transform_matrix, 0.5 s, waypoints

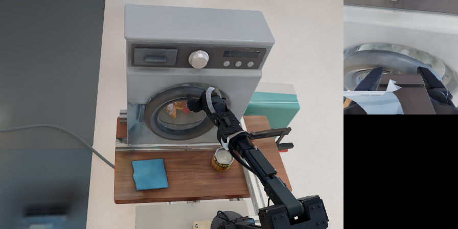R 314 64 318, 83 15 -54, 19 -98 1, 47. Camera -206 246 922, 61 -13 -78, -7 -99 11
matrix: 0.526 0.187 0.830 0.314 0.113 -0.982 0.150 0.064 0.843 0.015 -0.538 0.318; gripper: 0.047

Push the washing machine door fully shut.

matrix: 0.514 0.178 0.839 0.319 0.106 -0.984 0.143 0.062 0.851 0.016 -0.525 0.317; gripper: 0.048
